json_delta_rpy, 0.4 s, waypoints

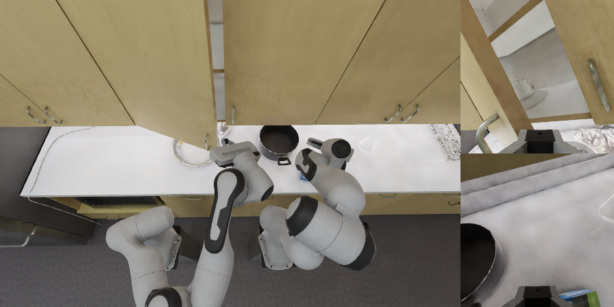R 374 -533 295, 49 -24 -84, -44 -90 -1, 0. L 315 -36 463, 84 52 -14, 43 -80 -42, 0. Camera -160 -46 1230, 48 -1 -88, -1 -100 1

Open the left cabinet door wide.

{"right": {"position": {"x": 0.1, "y": -0.2, "z": 0.2}, "rotation": {"roll": 0.0, "pitch": -0.1, "yaw": 0.0}}, "left": {"position": {"x": 55.2, "y": 5.6, "z": 7.2}, "rotation": {"roll": 15.0, "pitch": -1.2, "yaw": 13.5}}}
